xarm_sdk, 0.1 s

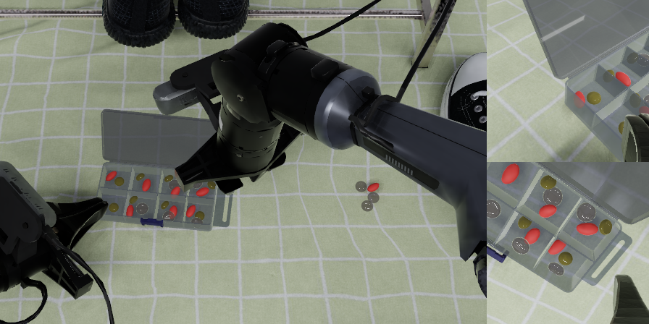R 300 -14 60, 1 6 -100, 48 -88 -5, 24. L 270 144 31, 61 -65 -45, -72 -69 1, 0. Camera 12 -1 714, 42 -3 -91, -1 -100 2
right.set_servo_cartesian([299.7, -13.7, 59.6, -177.2, -2.2, 28.7])
right.set_gripper_position(208)
left.set_servo_cartesian([270.0, 144.3, 30.5, 179.1, -63.0, -45.5])
left.set_gripper_position(0)

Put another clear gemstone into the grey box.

right.set_servo_cartesian([301.1, -44.1, 63.8, -177.5, -2.5, 35.6])
right.set_gripper_position(213)
left.set_servo_cartesian([272.0, 146.2, 24.0, 178.9, -61.9, -44.6])
